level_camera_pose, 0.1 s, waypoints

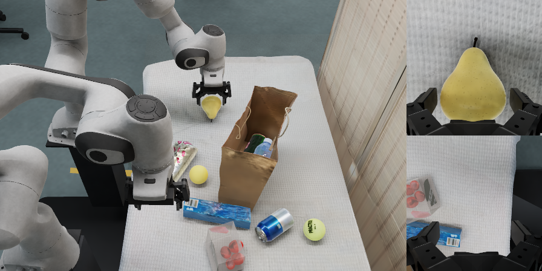R -106 818 490, -2 100 -1, -100 -2 1, 85. L 31 1061 1090, 0 100 0, -100 0 -4, 85. Camera 1108, 0 75 66, 100 0 0
R473705372498600499400498501085 L508765522500600500400500496085

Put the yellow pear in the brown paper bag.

L508767522500600500400500496085
